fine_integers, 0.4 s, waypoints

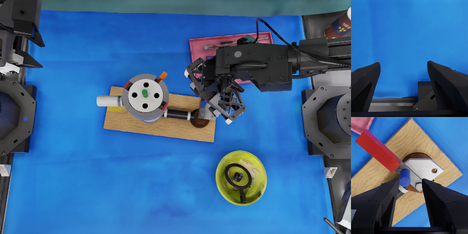R 34 -94 105, 0 -4 -100, -77 -63 2, 24. L 120 303 163, -1 -25 -97, -100 -2 2, 47. Camera -129 7 668, 21 -3 -98, 1 -100 3
3370,-9357,10547,28110,-13285,223,2436,11954,30341,16312,21047,-20538,2545,4703

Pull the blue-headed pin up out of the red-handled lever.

3444,-8671,8600,28172,-13391,190,2480,11947,30354,16323,21048,-20536,2545,4714
